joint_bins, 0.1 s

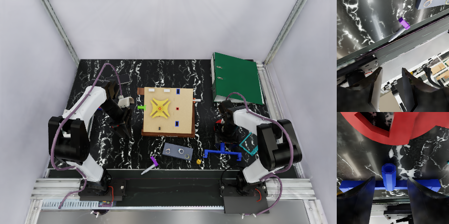R joints 13 90 45 -46 0 19, 191 -247 22, -1 0 -100, -9 -100 0, 52. L joints -9 94 73 -80 28 1, 197 195 150, -24 -44 -86, -5 -88 47, 32. Camera -178 10 968, 51 1 -86, 0 -100 -1

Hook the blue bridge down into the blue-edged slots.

128 128 128 128 128 128 154 128 128 128 128 128 128 99
